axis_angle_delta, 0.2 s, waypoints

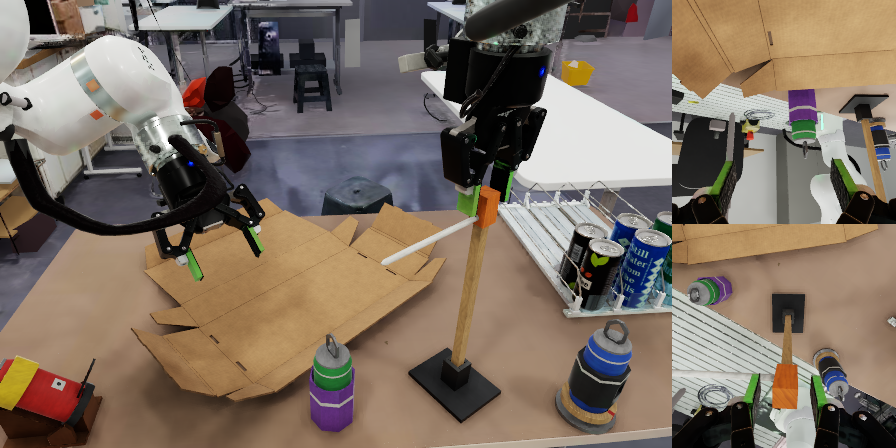R 311 -152 311, 0 -1 -100, 51 -86 0, 50. L 390 153 176, -60 -42 -68, 57 -82 1, 84. Camera -149 53 564, 85 -7 -52, -8 -100 0

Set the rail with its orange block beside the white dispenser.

right position: 0.0 0.0 0.0; rotation: 0.94 0.16 -0.29 0.1; gripper: 4.6
left position: 0.0 0.1 -0.1; rotation: 0.69 0.33 -0.65 0.4; gripper: 8.4
